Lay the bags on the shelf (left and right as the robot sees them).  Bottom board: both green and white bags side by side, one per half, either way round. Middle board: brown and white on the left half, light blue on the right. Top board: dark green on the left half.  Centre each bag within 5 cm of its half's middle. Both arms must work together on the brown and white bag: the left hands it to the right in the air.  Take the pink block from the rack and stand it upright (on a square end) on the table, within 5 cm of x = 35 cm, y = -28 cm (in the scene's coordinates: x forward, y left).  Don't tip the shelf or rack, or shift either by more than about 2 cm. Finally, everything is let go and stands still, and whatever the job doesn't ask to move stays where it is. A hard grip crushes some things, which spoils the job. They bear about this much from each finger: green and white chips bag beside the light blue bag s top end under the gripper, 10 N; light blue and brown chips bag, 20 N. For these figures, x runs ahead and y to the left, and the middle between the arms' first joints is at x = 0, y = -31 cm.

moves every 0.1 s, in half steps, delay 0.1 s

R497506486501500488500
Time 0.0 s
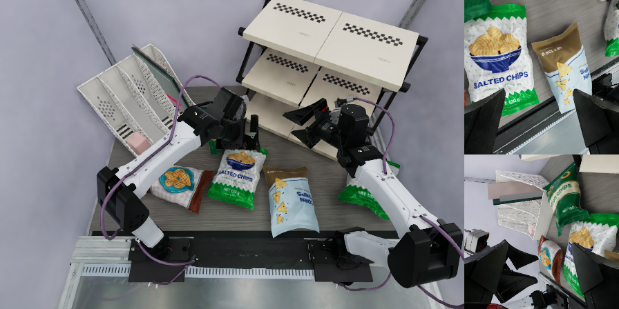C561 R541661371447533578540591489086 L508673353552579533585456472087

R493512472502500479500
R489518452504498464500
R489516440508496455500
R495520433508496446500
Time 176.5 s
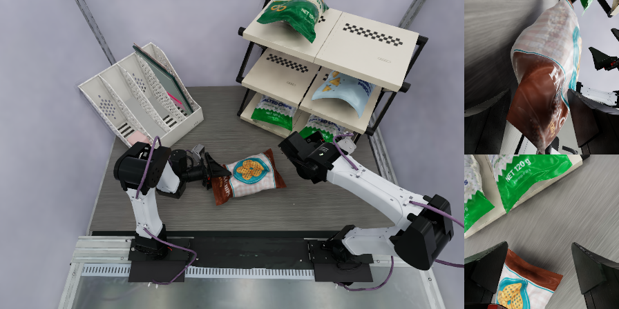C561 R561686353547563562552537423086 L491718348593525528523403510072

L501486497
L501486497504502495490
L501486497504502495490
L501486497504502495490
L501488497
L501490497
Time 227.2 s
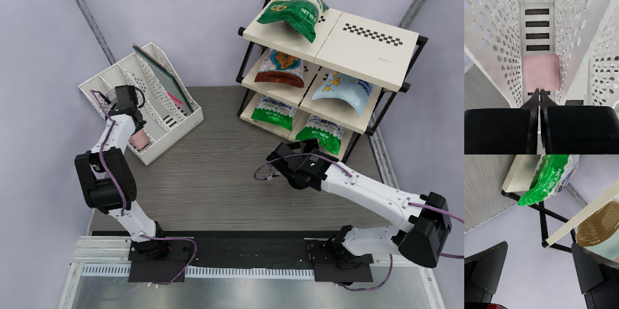C561 R565677348535564569476435572086 L398696391451572549570499571000

L502508499
L501508497
L501510497
L494506505502498504500
L487502514506498508500
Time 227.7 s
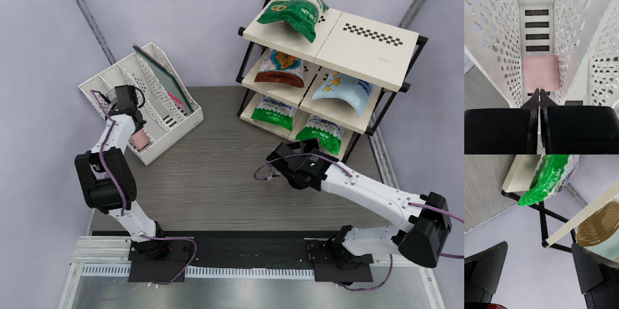C561 R565677348535564569476435572086 L398696391450571549570499571000

L478502523508496512500
L472506528509496513500
L470514529510496515500
L472524528508496516500
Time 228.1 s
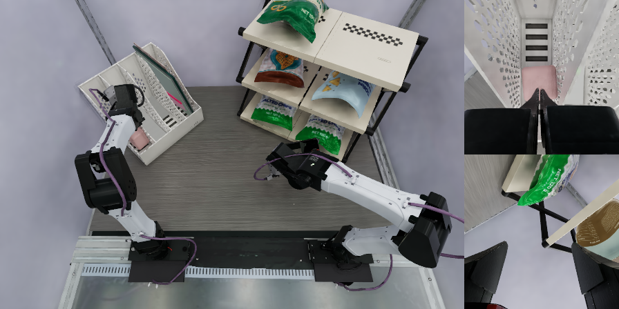C561 R565677348535564569476435572086 L395693395446565553569497573000

L476534519502498513500
L480542515497498508500
L484544513496498506500
L487546509496498505500
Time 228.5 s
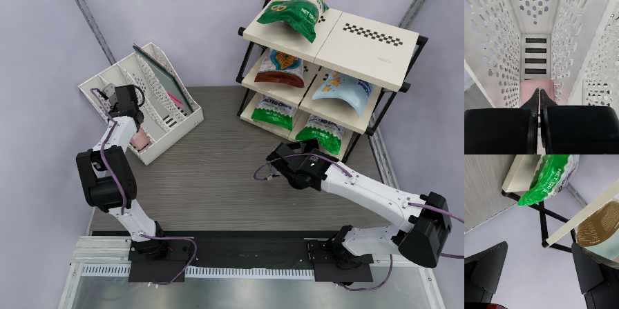C561 R565677348535564569476435572086 L393693398442559556567497574000

L488552504493498504500
L491554500492500502500
L493548499492500502500
L493548499491500500500
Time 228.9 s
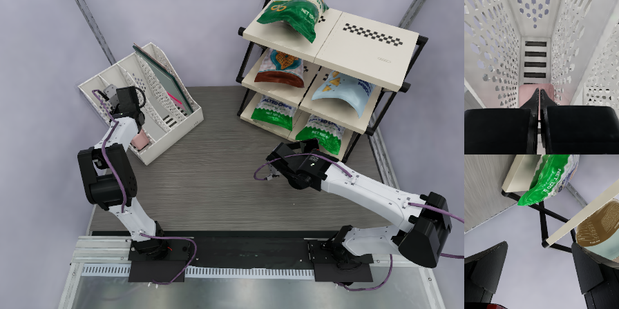C561 R565677348535564569476435572086 L392695399440557556567497574000

L493546499491500500500
L494546496491500500500
L495544496491500500500
L495542494491500500500
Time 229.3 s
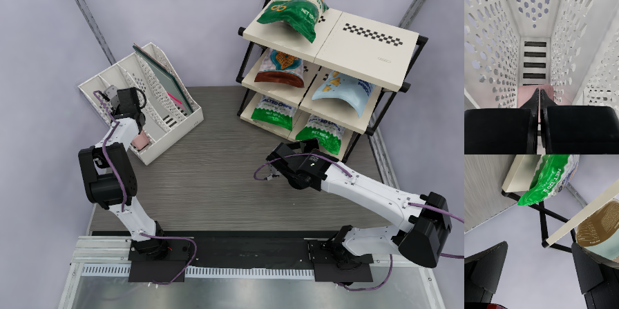C561 R565677348535564569476435572086 L392696399440557556567497574000

L495538496491500500500
L495538496490502498500
L495538496488502499500
L495538496488502499500
